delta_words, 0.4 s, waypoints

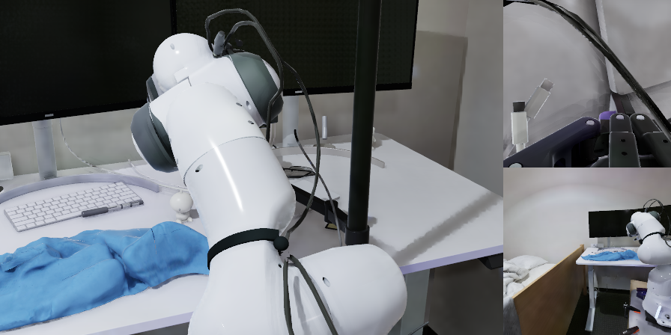R 3 553 1237, 33 93 -16, 49 -32 -81, 0. Camera 567, 0 36 93, 100 0 0

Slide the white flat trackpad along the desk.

R right 4 up 5 near 13 cw 2 tipleft 4 open 1
